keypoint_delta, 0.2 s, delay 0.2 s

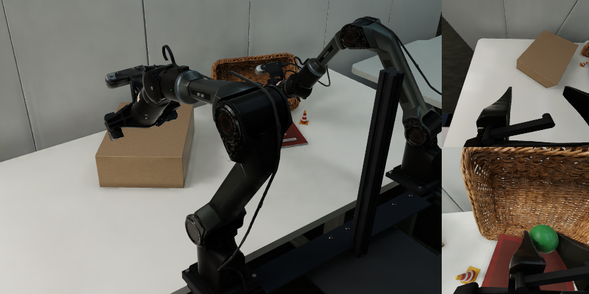R 137 724 1481, -39 50 77, 89 1 45, 43. L -187 544 955, -39 74 55, 81 0 58, 101. Camera 805, 0 53 85, 100 0 0

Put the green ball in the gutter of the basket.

R488537530515498510492497497 L500500500504500503496500497
